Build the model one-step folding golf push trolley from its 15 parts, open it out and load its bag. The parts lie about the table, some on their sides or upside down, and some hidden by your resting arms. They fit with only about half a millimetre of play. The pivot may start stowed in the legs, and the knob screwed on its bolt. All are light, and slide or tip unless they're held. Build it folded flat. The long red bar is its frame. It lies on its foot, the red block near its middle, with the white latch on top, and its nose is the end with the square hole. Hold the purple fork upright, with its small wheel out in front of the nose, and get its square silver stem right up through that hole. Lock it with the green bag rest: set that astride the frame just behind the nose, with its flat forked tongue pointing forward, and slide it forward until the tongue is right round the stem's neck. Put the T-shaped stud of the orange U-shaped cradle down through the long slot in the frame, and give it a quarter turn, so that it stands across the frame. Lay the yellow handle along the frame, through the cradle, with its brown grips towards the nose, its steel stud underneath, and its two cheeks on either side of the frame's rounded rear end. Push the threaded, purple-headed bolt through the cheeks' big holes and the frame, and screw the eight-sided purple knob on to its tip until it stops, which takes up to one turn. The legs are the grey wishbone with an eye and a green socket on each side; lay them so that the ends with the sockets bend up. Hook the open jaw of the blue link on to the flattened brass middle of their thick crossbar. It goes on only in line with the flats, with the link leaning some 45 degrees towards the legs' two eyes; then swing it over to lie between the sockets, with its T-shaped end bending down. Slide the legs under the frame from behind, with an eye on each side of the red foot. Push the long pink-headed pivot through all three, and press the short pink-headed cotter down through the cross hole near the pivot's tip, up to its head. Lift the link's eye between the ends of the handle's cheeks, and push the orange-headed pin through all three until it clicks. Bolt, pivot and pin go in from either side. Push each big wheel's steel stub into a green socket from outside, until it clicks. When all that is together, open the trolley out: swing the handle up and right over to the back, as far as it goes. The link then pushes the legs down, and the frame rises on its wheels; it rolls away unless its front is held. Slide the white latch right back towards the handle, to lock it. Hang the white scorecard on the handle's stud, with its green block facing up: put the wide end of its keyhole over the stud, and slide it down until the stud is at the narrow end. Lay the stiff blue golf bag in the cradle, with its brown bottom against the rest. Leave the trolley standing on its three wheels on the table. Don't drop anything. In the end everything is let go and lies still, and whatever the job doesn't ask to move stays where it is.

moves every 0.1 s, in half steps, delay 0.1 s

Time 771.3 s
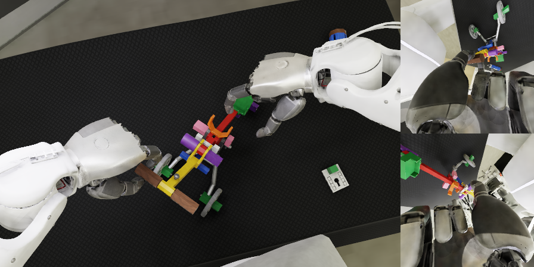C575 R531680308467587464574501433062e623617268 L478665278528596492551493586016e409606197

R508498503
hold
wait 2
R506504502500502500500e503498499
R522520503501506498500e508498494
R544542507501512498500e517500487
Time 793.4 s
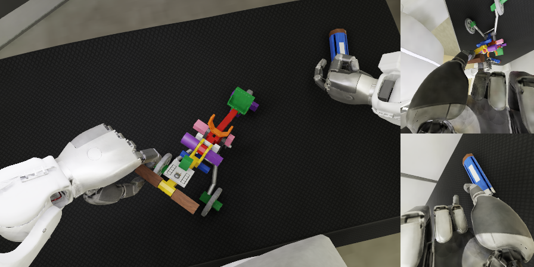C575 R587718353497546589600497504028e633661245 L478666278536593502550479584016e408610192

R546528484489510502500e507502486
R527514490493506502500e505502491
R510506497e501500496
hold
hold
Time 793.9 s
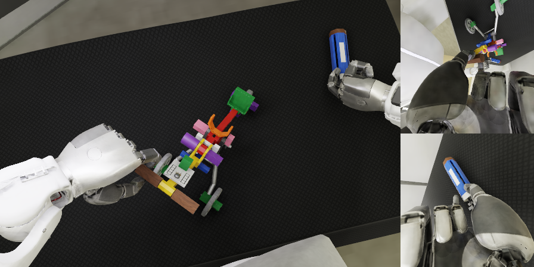C575 R594721350501550586600499500028e634662243 L478666278536593502550479584016e408610192

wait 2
R497496501503498499500e500498500
R487488508507492492500e500494506
R476476515512486485500e499488516
R465462522518480479500e497482520
R457450525524474472500e497478527
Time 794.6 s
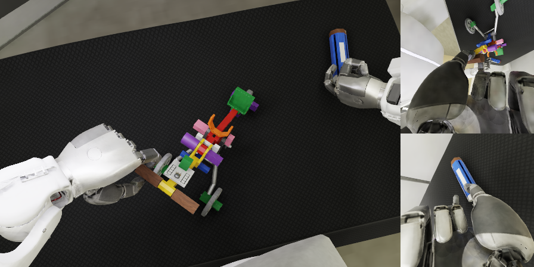C575 R589717353497543590599488509028e634659246 L478666278536593502550479584016e408610192

R452442528528470469500e496472530
R452438528529466464500e497466533
R455432527533464460500e498462531
R458428524535464459500e499460527
R462432519534466457500e500458525
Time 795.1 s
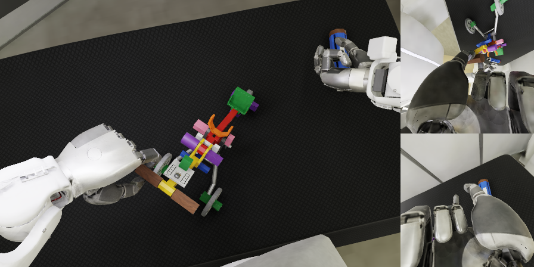C575 R576700360477520595581449530028e633650253 L478666278536593502550479584016e408610192

R467434516533468459500e501456522
R475436512533468460500e502456518
R482442511531472460500e504458514
R487450506526476462500e502462511
R492458504521480469500e504468508
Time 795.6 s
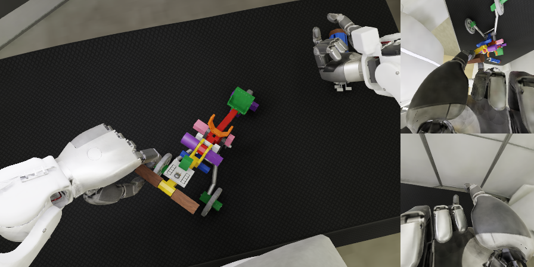C575 R570685363455506589545415528028e634640258 L478666278536593502550479584016e408610192

R497468503519484475500e503474503
R499476504513488481500e501480503
R499486502508494490500e501488503
R500494500e500496500
hold
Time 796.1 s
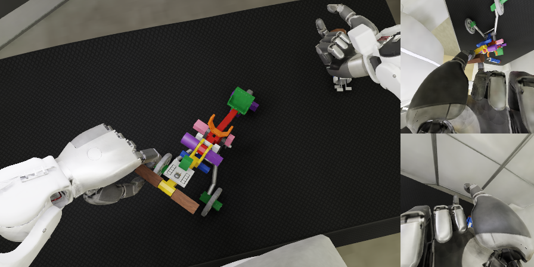C575 R569680363448504585530407523028e634635259 L478666278536593502550479584016e408610192

hold
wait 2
R501504503e499500502
R502510505504498495500e496500505
R502516511508494488500e493498508
R505524516512490483500e487498513
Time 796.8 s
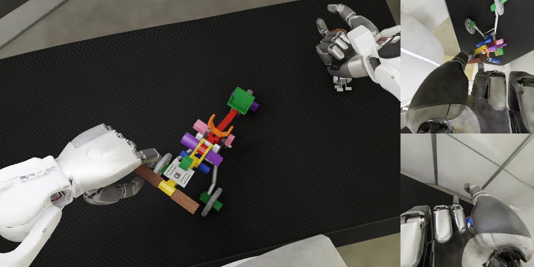C575 R570682365447504585525405520028e633635260 L478666278536593502550479584016e408610192

R504530518515486480500e485498514
R504536518517482474500e483498518
R505540516519476469500e481496519
R506544513521470465500e478492520
R506548508518466460500e476490521
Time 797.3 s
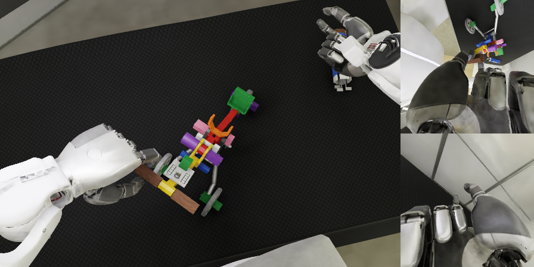C575 R572693369432507573496400505028e628634264 L478666278536593502550479584016e408610192

R509550503515460457500e473490522
R516554497512456453500e473488522
R524554491509454448500e474488521
R536552487504452444500e475486519
R549548485501452443500e473484518
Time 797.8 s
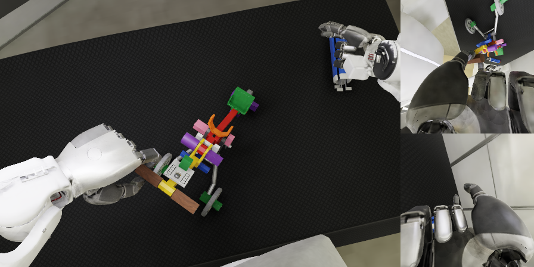C575 R579707368418538542452414484028e622630269 L478666278536593502550479584016e408610192

R562540485496456444500e473484516
R572532487492460444500e476484515
R578522489491464446500e476484513
R580510489490470450500e482484511
R577500493490476454500e484486509
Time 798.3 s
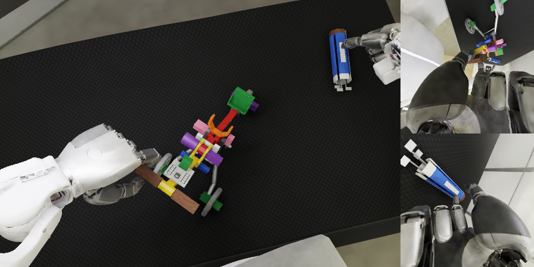C575 R599715364439579510424446465028e616627273 L478666278536593502550479584016e408610192

R565494497492482463500e487488508
R547490499494488475500e490492505
R526494498497492484500e495494502
R508498501500498494500e497498501
R500498500
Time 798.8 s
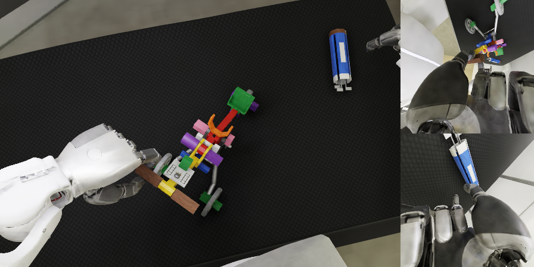C575 R610714364457590501417461459028e613625275 L478666278536593502550479584016e408610192

hold
hold
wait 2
R476512502e485508507
R427534504e461520516
R415540500e458522517
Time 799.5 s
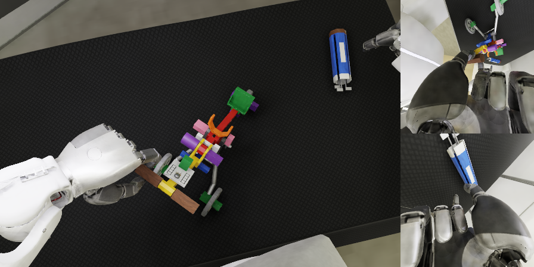C575 R603717364457590501417461460028e611625275 L478666278536593502550479584016e408610192

R456522498e478512509
R492506499
hold
hold
hold
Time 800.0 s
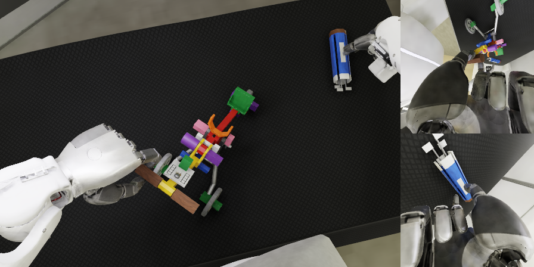C575 R598720364457590501417461459028e608625277 L478666278536593502550479584016e408610192

R499482502e503486499
R501442504e512454496
R504414501e518432489
R504430499e517444489
R504470499e508476494
R503494499
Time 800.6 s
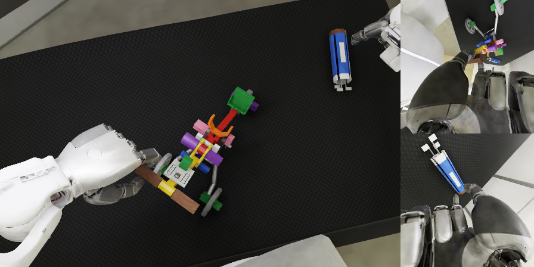C575 R598706364457590501417461459028e610616275 L478666278536593502550479584016e408610192

hold
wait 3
R494502500501502503500e500500500
R482508498501504509500e502504501
R465514496501504515500e502512501
R446520496500506523500e502518501
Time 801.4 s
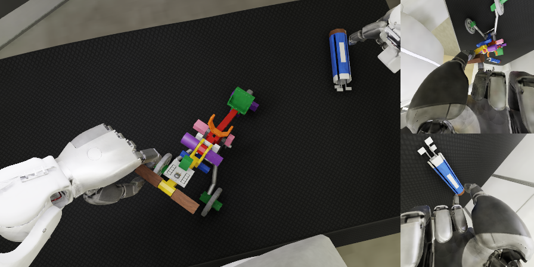C575 R594707364451587503419456461028e610617275 L478666278536593502550479584016e408610192

R430522495500510532500e502524501
R420522492500512538500e504528501
R412520491498516542500e504532499
R409516494497522546500e504536499
R408510496497526552500e505540498
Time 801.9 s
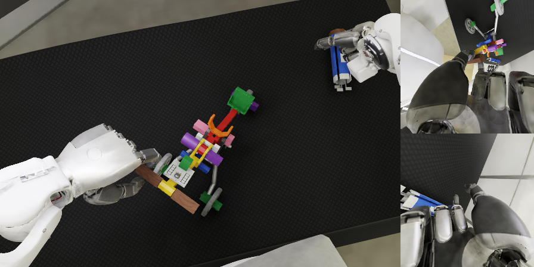C575 R571712362423563511436428472028e611625275 L478666278536593502550479584016e408610192

R414504498496530554500e508542494
R423498501494534555500e509544493
R435492505491540556500e510546491
R452490509487544557500e511548487
R470492513483548555500e512548483
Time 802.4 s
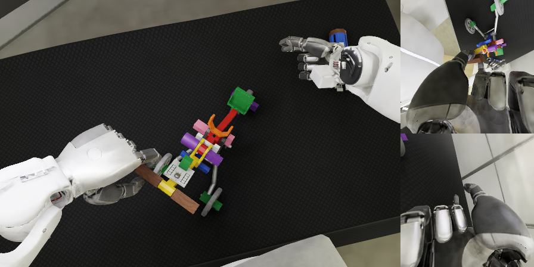C575 R552710363410518539478403494028e614637273 L478666278536593502550479584016e408610192

R487494514482552553500e513548481
R506498515478554552500e516546478
R523504512472554550500e517546474
R537510510470554549500e518544472
R549518506467554546500e519540470
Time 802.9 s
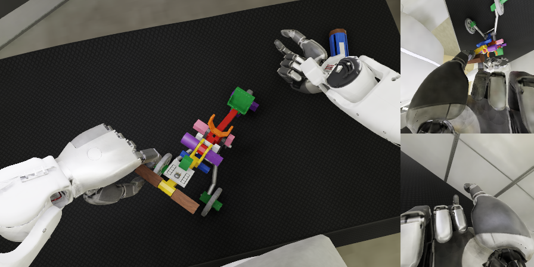C575 R554710367440492580531406514028e618649267 L478666278536593502550479584016e408610192

R556524498464550543500e519538469
R560528491464548543500e520536467
R562530485463546540500e521532465
R562530481463542540500e521528465
R561526477464538538500e521526463
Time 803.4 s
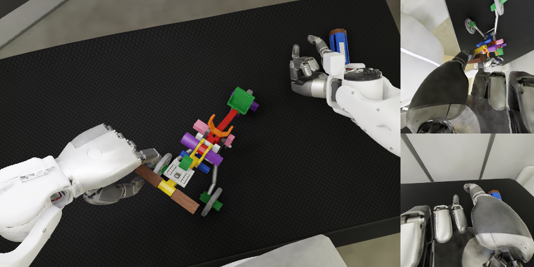C575 R570716365482508598573434519028e623658258 L478666278536593502550479584016e408610192

R556522473464534536500e521522463
R553518470469530536500e521518465
R548512470471524534500e521516465
R546506471474520533500e518512466
R541500474479518531500e517510468
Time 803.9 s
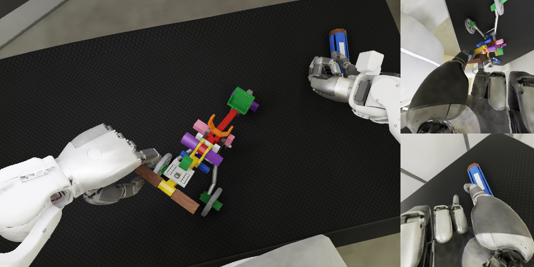C575 R583720357501535594594469511028e629663249 L478666278536593502550479584016e408610192

R536494474482516528500e517508470
R531490477483512524500e515506474
R528488480487510521500e512504477
R525486483491508520500e512502479
R522488486492506516500e510500482
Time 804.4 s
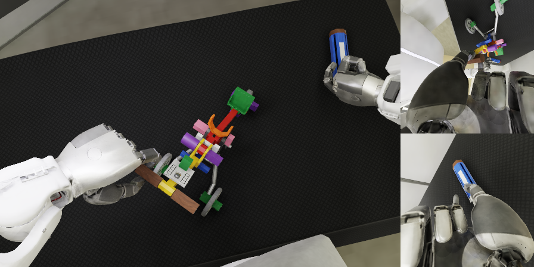C575 R592716352502548588600492502028e632665242 L478666278536593502550479584016e408610192

R516490491494504513500e506500487
R511492493497504509500e505500491
R506496496e504500495
Re501500498
hold
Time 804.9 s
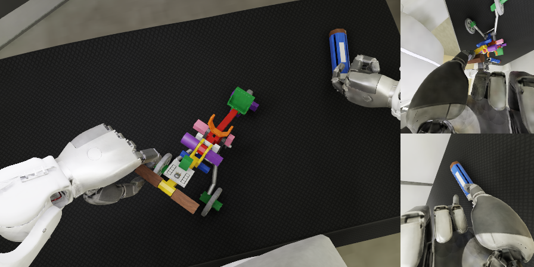C575 R594715350501550586600499499028e633666239 L478666278536593502550479584016e408610192

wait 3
R500512500e492510499
R500536500e475530498
R498544499e471532498
R497522497e485516499
hold
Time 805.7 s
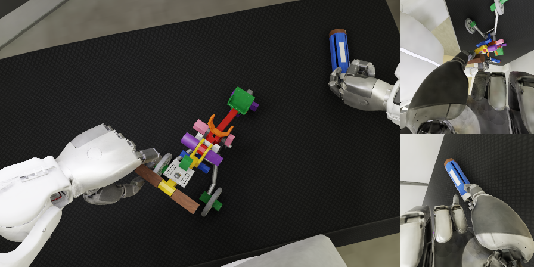C575 R594721350501550586600499499028e630669239 L478666278536593502550479584016e408610192

hold
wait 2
R494496504501496498500e498498506
R478484514505490491500e497492516
R460468524515484482500e498486525
R445450532522476474500e497478533
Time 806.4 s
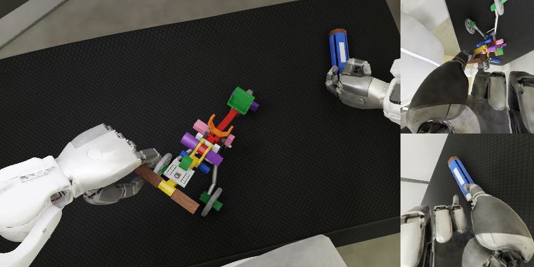C575 R589717353498546589599492506028e629667242 L478666278536593502550479584016e408610192

R434436537528470467500e496470541
R430424537534464463500e497462546
R429418535538462458500e497456546
R433416530539462454500e498452544
R440414526542464453500e499448540
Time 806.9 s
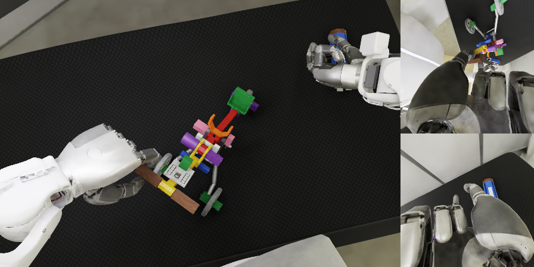C575 R570698362479521596582450529028e629658253 L478666278536593502550479584016e408610192

R449420518542464453500e501446534
R457426513538466456500e503446528
R467436510533472459500e503448522
R479446505529476464500e503454516
R486456504525480471500e505462510
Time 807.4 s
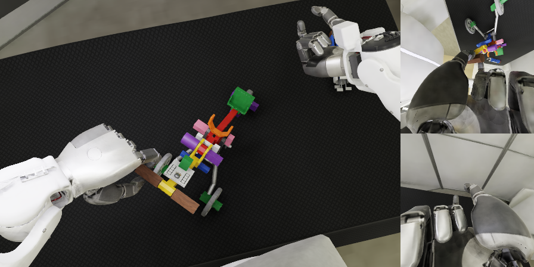C575 R560681365455503589544414525028e629645260 L478666278536593502550479584016e408610192

R493470502519486477500e504472508
R496482501509492486500e503484503
R500494500e502494501
hold
hold
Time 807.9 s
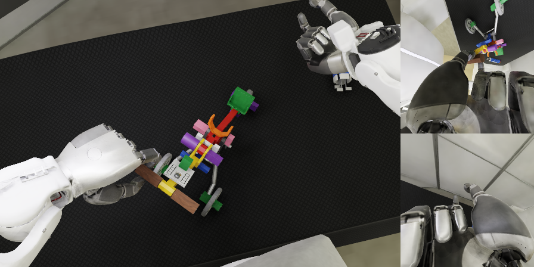C575 R559677365449501586533408520028e629640262 L478666278536593502550479584016e408610192

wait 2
R497500501503500499500e499500502
R494508504506496496500e496498505
R491516507510492491500e490496509
R486524510513488486500e487492514
R482530511516482478500e481488519
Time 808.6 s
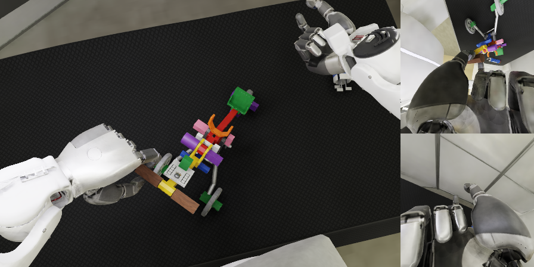C575 R557680366444499583525404515029e628639263 L478666278536593502550479584016e408610192

R478534509520476473500e478486520
R477538507521470469500e476484521
R480542502521464463500e475478523
R486546497521458458500e473474522
R496552492518454453500e473472522
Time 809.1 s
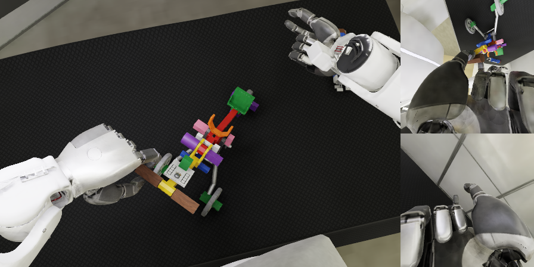C575 R553692367422507562490401498029e622634269 L478666278536593502550479584016e408610192

R513554487514450448500e472468520
R531554485511448443500e473466518
R551550486508450439500e473464516
R573544489503454437500e474462514
R593532494499460436500e475464512
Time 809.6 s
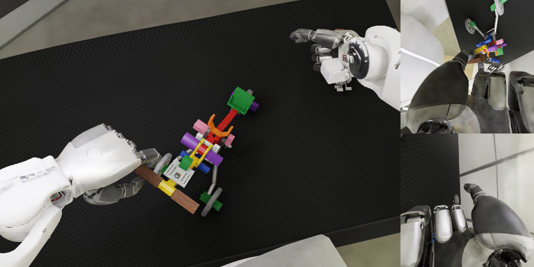C575 R564706364417550523445421475029e615625274 L478666278536593502550479584016e408610192

R605518496496464437500e478464509
R608504499495470441500e481468506
R605492502495478447500e484472505
R592484504496484456500e486476504
R568484504497488467500e490482503
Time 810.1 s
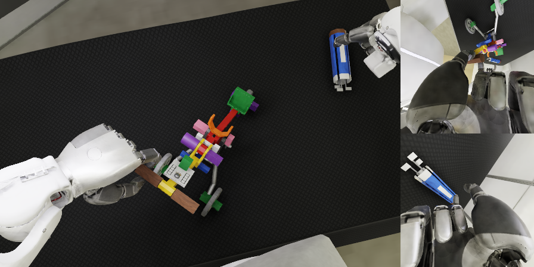C575 R592708363451587503419456460029e610617275 L478666278536593502550479584016e408610192

R539488503498494482500e493492502
R513496500498498493500e498496499
hold
hold
hold
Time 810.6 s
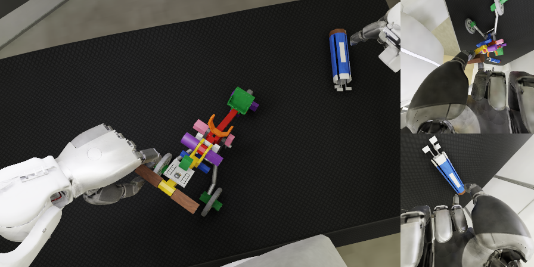C575 R597706364459591500417462459029e609618276 L478666278536593502550479584016e408610192

hold
R499526504e496522505
R499580502e486566510
R500594494e487572508
R500550494e493536502
R500510500
hold
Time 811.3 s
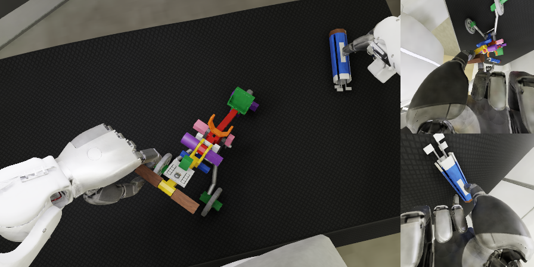C575 R597720364459591500417463459029e607627277 L478666278536593502550479584016e408610192

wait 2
R500500500e500500500
R505498504503498497500e500500500
R510498508505494491500e503498499
R515496512508490488500e503500499
R518494515511486487500e505498498
